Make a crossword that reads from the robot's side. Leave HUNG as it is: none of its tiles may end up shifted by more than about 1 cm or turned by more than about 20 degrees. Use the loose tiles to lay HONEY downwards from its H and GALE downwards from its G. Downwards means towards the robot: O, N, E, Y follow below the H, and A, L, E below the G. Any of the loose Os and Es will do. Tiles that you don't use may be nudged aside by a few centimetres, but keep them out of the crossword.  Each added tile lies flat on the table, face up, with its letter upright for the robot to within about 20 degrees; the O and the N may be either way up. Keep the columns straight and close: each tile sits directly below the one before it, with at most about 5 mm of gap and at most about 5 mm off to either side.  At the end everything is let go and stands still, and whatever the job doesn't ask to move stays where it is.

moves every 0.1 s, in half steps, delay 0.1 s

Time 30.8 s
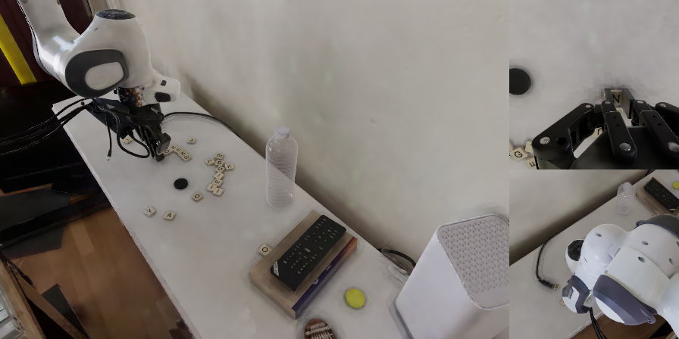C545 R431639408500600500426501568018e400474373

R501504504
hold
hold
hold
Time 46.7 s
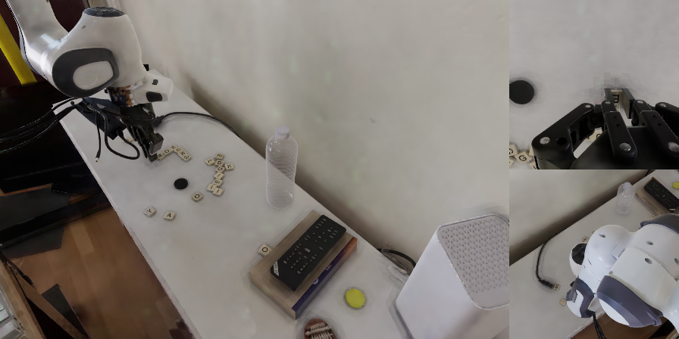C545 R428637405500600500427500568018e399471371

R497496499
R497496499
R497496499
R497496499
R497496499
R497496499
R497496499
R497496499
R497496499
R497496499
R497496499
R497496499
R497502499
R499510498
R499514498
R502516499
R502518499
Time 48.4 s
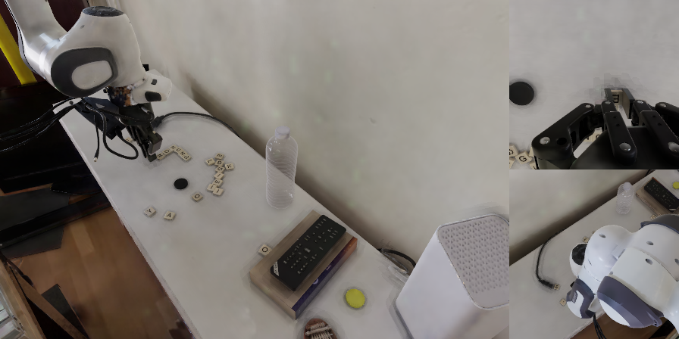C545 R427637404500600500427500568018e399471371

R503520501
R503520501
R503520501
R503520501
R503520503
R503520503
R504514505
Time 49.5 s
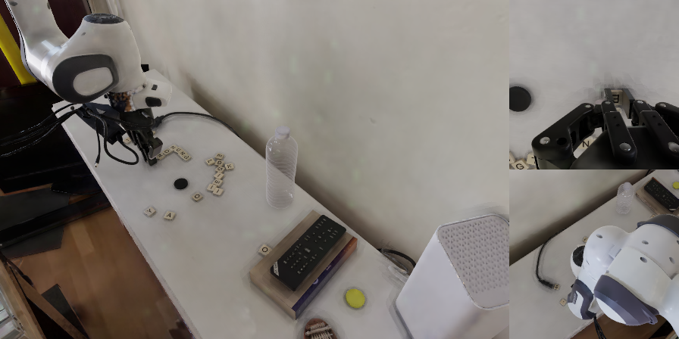C545 R427640404501600500427500568018e400473372

hold
hold
hold
hold
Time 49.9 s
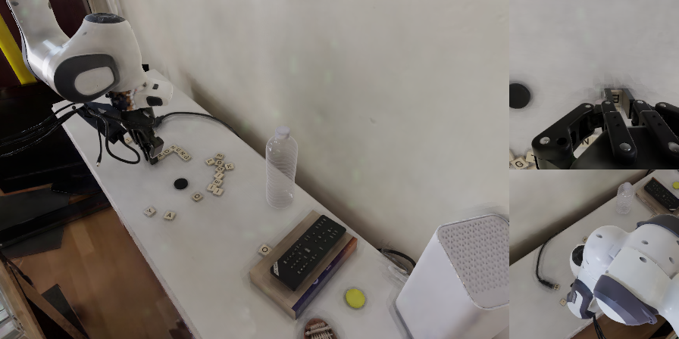C545 R428640405501600500427500568018e400473372

hold
R499500498499500503516
R499498498499500503516
R499486498499500503516
R499476498499500503508
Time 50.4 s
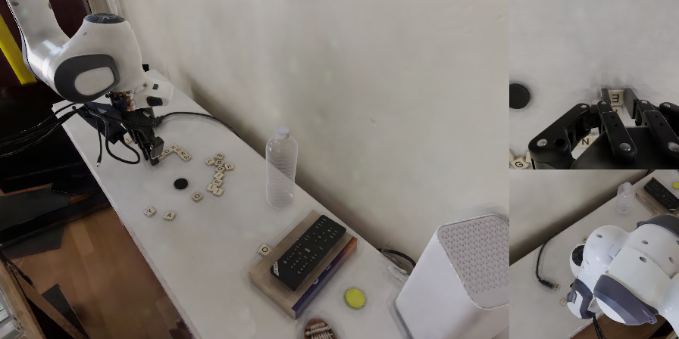C545 R428640405501600500427500568034e400473372

R499462498499496503500
R499448496
R498444488500482500500
R498442477500470500500
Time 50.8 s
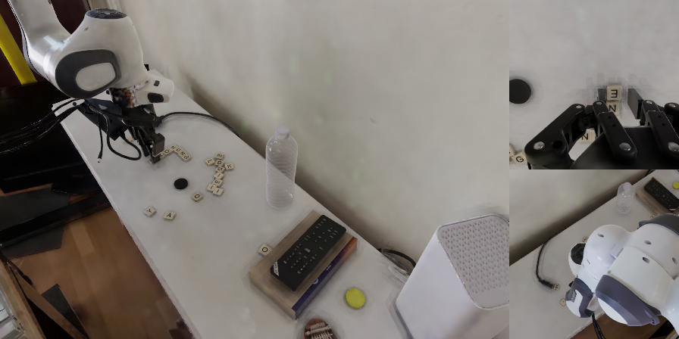C545 R429637406500600500426500567034e399471371

R499450458498458501500
R503458444498450501500
R505468432498446501500
R505474428498444501500
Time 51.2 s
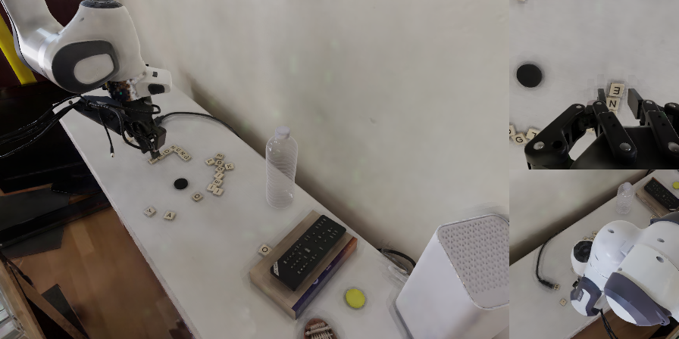C545 R430633401501600500414500551034e400467366

R504478430498444501500
R506480434500444500500
R506482436502444499500
R507482438504442499500
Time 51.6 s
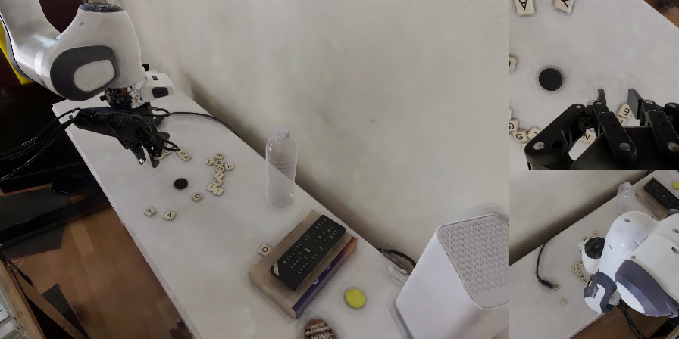C545 R431632392499600499404500527034e403466361

R508482435504442499500
R508482435504442499500
R508480435502442499500
R509480437503444497500
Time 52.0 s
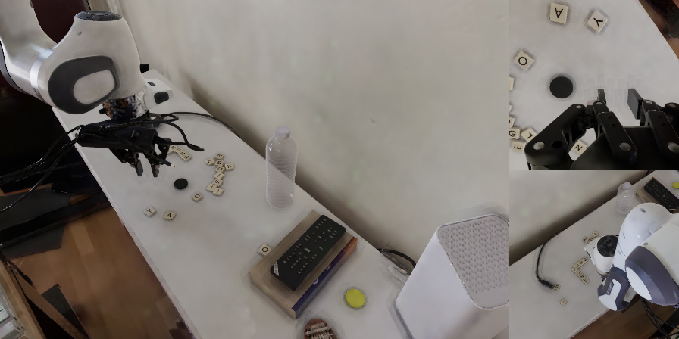C545 R432632383498600499400498500034e407465356

R510480439503444497500
R510480439503444497500
R510480439503442497500
R508480442504444499500
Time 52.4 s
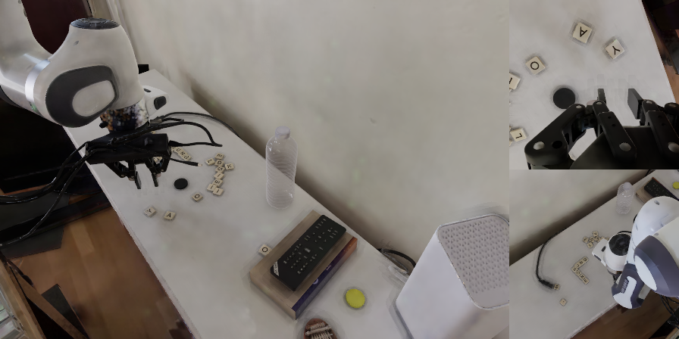C545 R434632374499600498404499474034e409464352

R505480456504458499500
R505482462504460499500
R505484466503460497500
R503486473503462497500
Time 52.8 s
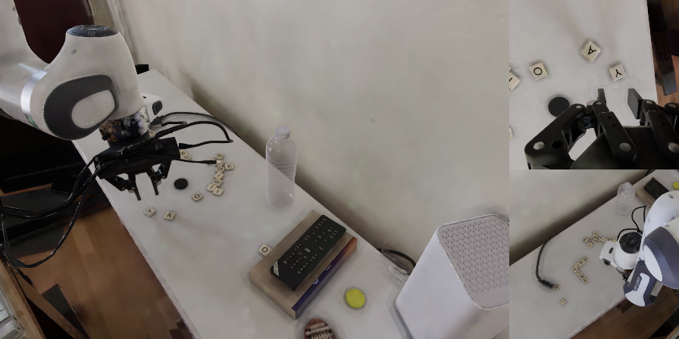C545 R435632368499600498411498455034e411464349

R502490476503462497500
R501492478504462499500
R499496481504462499500
R500500483504460499500
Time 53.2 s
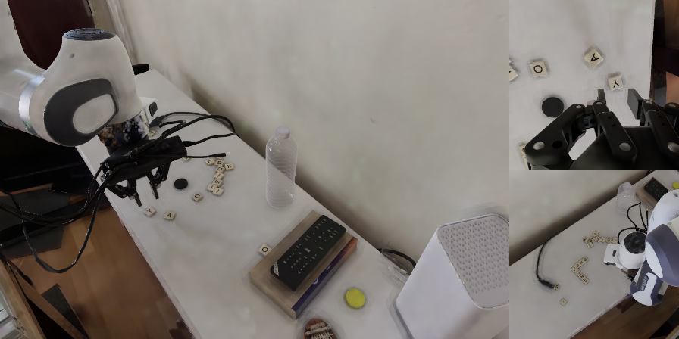C545 R436632365499600498420498441034e412464348

R501504485504460499500
R500506489504466499500
R502506493504472499500
R502504499504480499500
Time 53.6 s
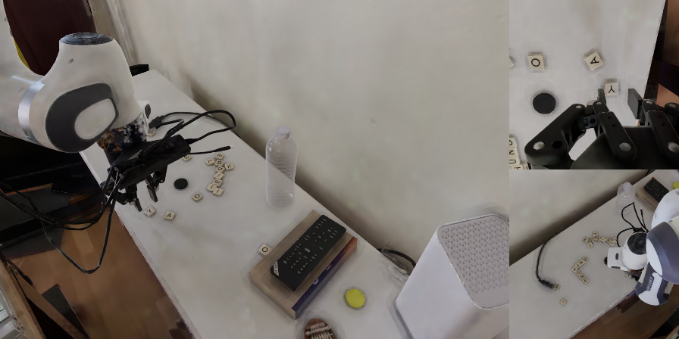C545 R436633362499600498429498429034e413465347

R503502501504486499500
R505500502504490499500
R505498502503492497500
R505498502503492497500
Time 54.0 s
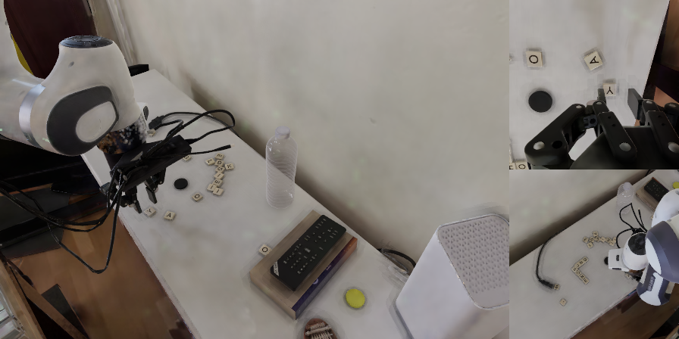C545 R436633362499600499432498427034e413466347

R503498501504494499500
hold
hold
hold
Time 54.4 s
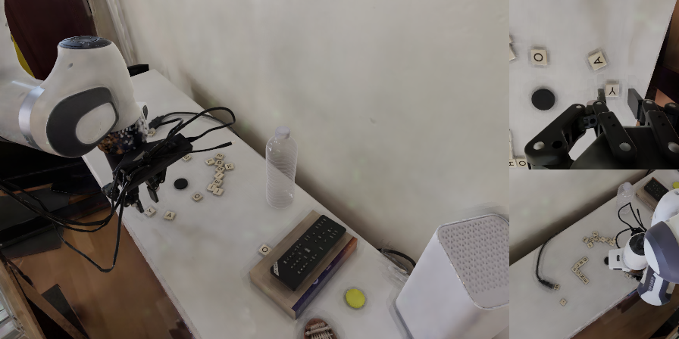C545 R436633363500600500434500425034e413466348

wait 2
R499508498
R499518498
R499518498
R500522500
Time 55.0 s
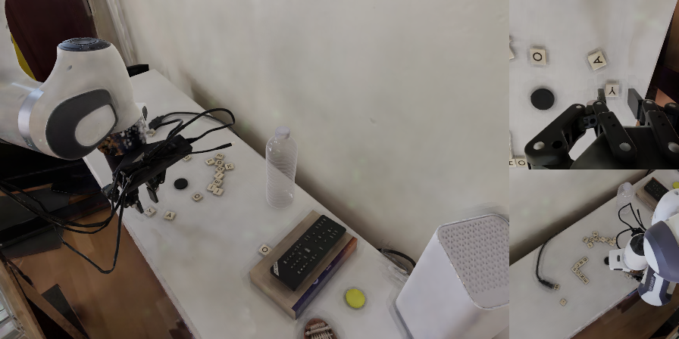C545 R436634362500600501434500425034e414467348

R503522503
R506520504497498499500
R508520505
R508520505
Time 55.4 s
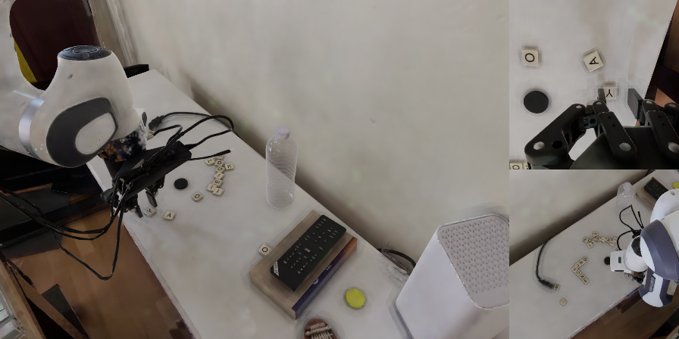C545 R435637362499600501434500425034e415469350

R508518505
R508518505
R507514506
R508512505
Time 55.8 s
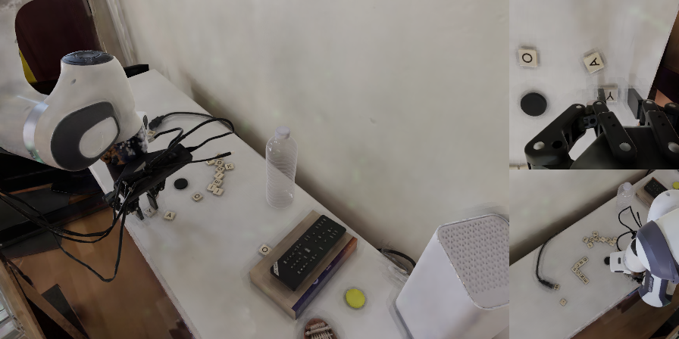C545 R435638362499600500435500424034e416471351

R507510506
R508508505
R508506505
R508504505
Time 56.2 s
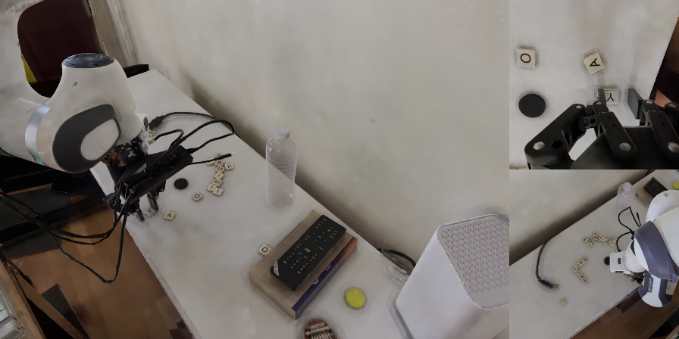C545 R435639362499600500435500424034e416472352

R507504506
R507504506
R507504506
R504504505
hold
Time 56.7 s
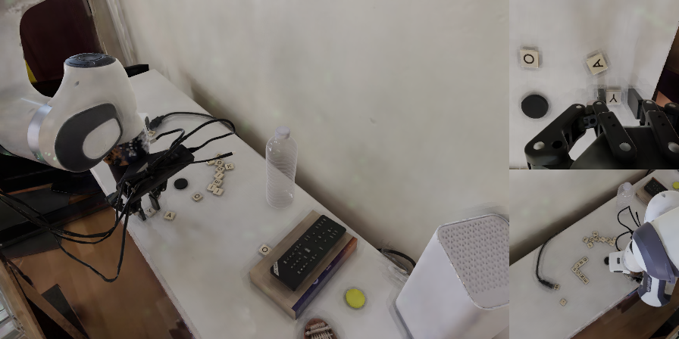C545 R436639363500600500435500424034e416472353

hold
hold
hold
hold
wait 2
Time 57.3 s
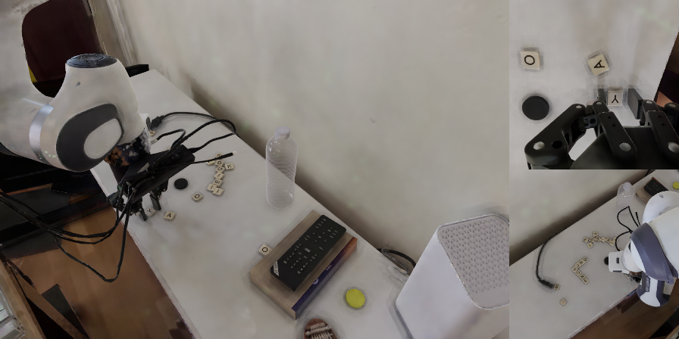C545 R436640363500600500434500425034e416472353

R498498501500500500467
R498498501500500500466
R498498501500500500469
R498498501500500500479
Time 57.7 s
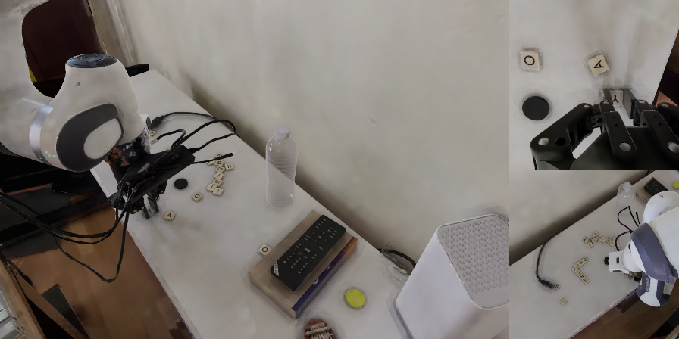C545 R436640363500600500434500425018e416472353

R500498500500500500483
R500498500500500500483
R500498500500500500483
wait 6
R500486500
R500476500
R499462498
R497452497500504500490
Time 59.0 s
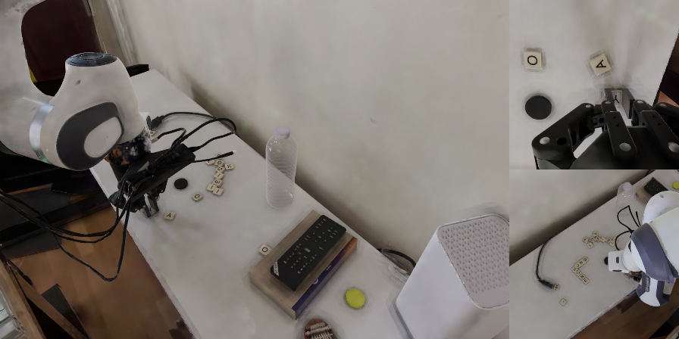C545 R437638363501600500434500425018e415471352

R492450501501516502490
R488450507499528503490
R483460519499538503490
R481468528499546503490
